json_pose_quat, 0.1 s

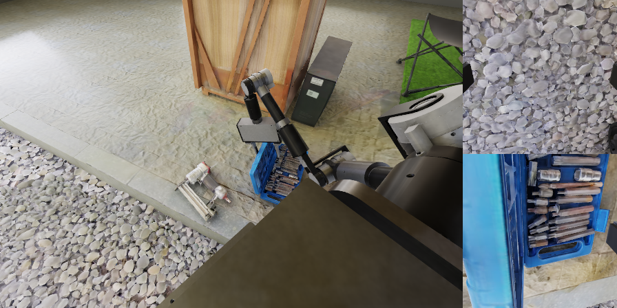R 447 -535 153, -32 -15 -94, -85 -40 35, 79. L 531 415 212, -1 0 -100, -1 -100 0, 82. Base. Head -42 50. Camera 126 -53 822, 48 -43 -77, -67 -74 0
{"right": {"position": [0.447, -0.535, 0.153], "rotation": [0.150, 0.832, -0.525, -0.096], "gripper": 0.079}, "left": {"position": [0.531, 0.415, 0.212], "rotation": [0.002, -1.000, 0.007, 0.006], "gripper": 0.082}, "base": [0.000, 0.000, 0.000], "head": [-0.729, 0.872]}

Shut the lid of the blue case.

{"right": {"position": [0.439, -0.540, 0.154], "rotation": [0.147, 0.833, -0.526, -0.093]}, "left": {"rotation": [0.002, -1.000, 0.006, 0.007]}, "head": [-0.727, 0.872]}
